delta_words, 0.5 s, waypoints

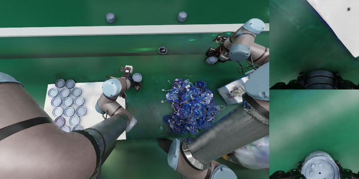R 564 707 435, 1 100 3, -88 0 48, 65. L 18 712 277, 38 81 44, -75 0 66, 62. Camera 723, 1 96 29, 100 -1 0

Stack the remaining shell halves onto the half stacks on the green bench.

R left 5 down 4 near 8 tipaway 26 tipright 14 open 13 L right 0 close 2
